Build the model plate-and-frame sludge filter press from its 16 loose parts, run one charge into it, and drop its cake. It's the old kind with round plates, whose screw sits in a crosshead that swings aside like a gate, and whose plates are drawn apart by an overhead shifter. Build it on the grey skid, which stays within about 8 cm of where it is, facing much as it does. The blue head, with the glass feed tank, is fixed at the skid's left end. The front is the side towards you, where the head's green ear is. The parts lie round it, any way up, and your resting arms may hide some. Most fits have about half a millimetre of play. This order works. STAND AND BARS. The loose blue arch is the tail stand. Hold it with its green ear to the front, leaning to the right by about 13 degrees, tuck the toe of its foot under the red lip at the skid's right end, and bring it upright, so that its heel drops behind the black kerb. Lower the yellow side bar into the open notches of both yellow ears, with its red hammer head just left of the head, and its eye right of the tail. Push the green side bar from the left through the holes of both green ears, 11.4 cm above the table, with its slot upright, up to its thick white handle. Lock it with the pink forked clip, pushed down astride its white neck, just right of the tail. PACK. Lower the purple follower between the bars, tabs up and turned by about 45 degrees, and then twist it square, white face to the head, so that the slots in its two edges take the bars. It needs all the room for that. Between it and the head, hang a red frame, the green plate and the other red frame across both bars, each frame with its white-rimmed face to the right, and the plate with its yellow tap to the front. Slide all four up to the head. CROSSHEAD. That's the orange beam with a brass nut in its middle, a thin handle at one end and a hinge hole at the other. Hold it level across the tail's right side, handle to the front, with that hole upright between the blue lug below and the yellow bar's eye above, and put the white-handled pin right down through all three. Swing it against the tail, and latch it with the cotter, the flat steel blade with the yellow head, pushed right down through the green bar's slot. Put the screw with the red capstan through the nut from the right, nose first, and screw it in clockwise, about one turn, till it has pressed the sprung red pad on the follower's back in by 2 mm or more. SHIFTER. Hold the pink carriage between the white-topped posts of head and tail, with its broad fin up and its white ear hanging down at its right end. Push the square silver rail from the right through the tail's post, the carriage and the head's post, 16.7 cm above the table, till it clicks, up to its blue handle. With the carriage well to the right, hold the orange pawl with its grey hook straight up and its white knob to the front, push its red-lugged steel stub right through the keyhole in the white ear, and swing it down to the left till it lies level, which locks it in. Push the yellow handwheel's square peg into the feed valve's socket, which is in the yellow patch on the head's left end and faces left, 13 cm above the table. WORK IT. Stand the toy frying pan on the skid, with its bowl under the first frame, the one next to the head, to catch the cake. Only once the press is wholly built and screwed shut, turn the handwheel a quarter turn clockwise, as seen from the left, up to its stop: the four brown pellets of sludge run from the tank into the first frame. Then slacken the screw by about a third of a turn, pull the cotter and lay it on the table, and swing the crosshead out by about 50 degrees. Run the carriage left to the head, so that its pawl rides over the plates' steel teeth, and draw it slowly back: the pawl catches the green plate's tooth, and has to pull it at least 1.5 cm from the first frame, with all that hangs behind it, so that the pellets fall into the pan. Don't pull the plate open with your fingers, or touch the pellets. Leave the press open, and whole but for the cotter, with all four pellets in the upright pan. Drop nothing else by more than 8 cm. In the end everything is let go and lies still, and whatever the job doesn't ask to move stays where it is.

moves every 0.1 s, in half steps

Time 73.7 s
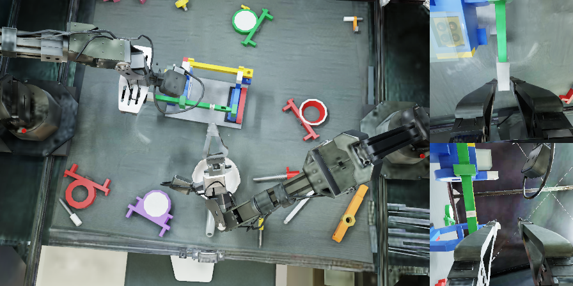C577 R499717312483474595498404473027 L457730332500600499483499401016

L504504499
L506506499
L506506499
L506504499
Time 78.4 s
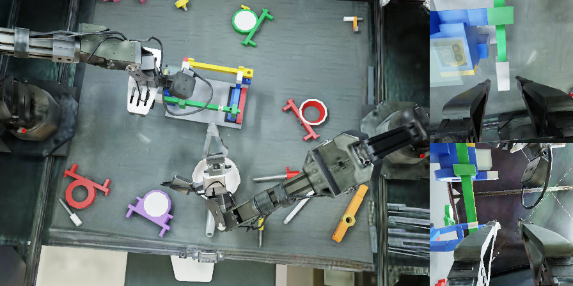C577 R499717312483474595498404473027 L461731331502600498482498402034

L485496505496498476500
L483496509494496477500
L483498505494496477500
L483496507496496474500
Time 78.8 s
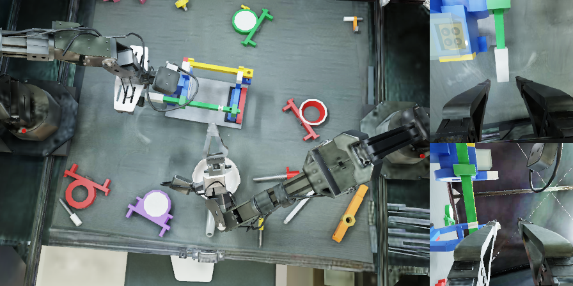C577 R499717312483474595498404473027 L458730331514599495482498402034

L483498505496496476500
L482498503494496477500
L485498505494496477500
L487500506495496481500
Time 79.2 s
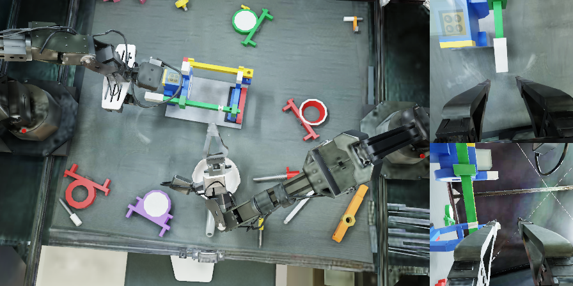C577 R499717312483474595498404473027 L456730332530595493482498402034

L492500503496496488500
L496500503499496494500
hold
hold
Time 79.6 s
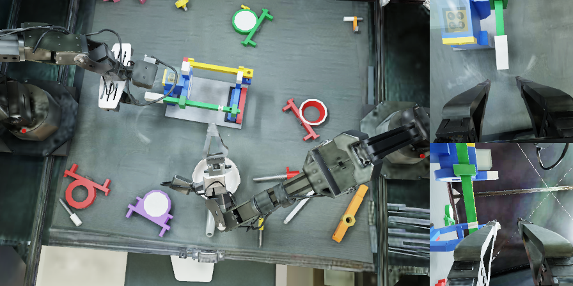C577 R499717312483474595498404473027 L455729332533594493482498402034

hold
hold
hold
hold
hold
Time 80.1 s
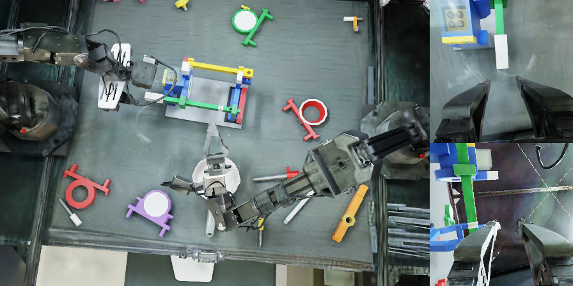C577 R499717312483474595498404473027 L455730332533594493482499402034

L504502499498498502465
L512500498498498500465
L516500497500500500480
L520498499
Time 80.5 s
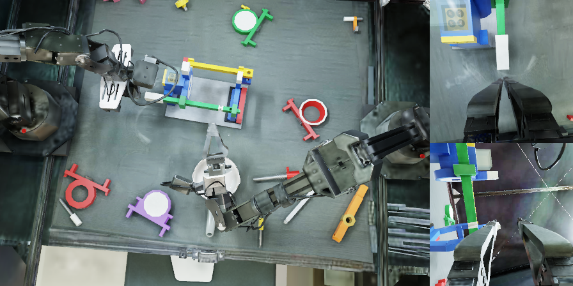C577 R499717312483474595498404473027 L455730332533594492484498401000

L526494498
L524494496
L525494494
L525494492
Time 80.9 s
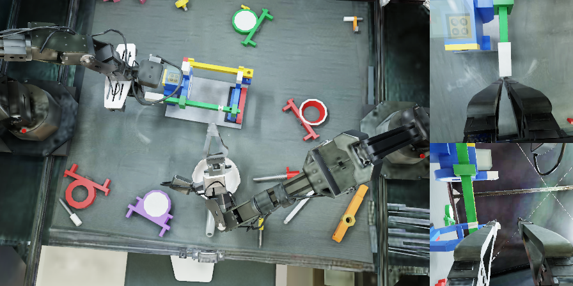C577 R499717312483474595498404473027 L458730332533594493484498401000

L525496492
L525496494
L527494491
L525494492
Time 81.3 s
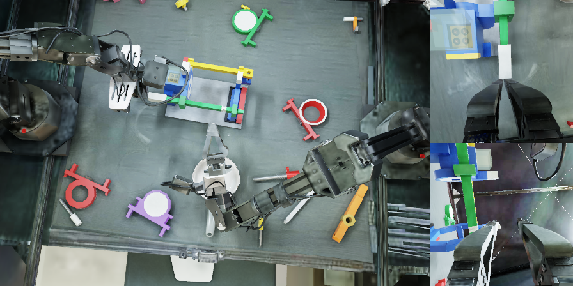C577 R499717312483474595498404473027 L460730332532594493484498401000

L527492491
L527494493
L525494492
L525494492
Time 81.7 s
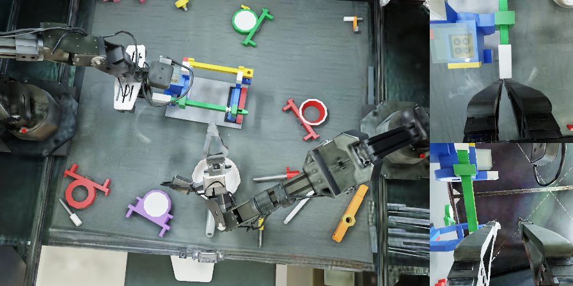C577 R499717312483474595498404473027 L463730332532594493484498401000

L525494492500502498500
L525494492
L523494492
L523494490
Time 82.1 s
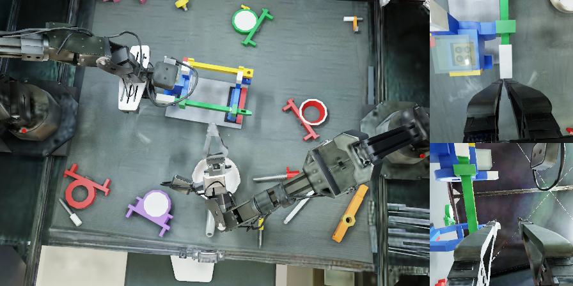C577 R499717312483474595498404473027 L465730331532594493485497401000

L521494490
L519494493
L517494493
L517494493
